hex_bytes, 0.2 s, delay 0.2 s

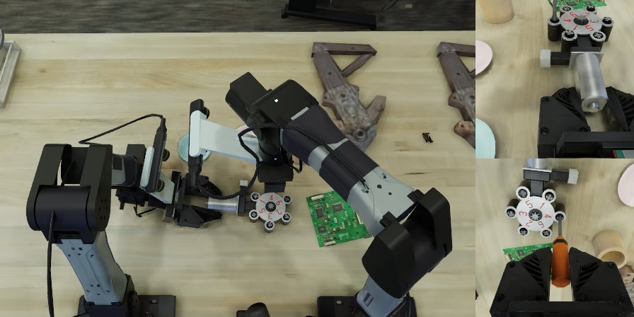R 66 768 276, 2 100 0, -3 1 100, 20. L -56 879 244, 95 30 -8, -9 0 -100, 29. Camera 893, -1 93 38, 100 1 0

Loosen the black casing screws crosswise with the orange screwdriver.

8017F97FF7E27FE399FFF800800800800800800FFF
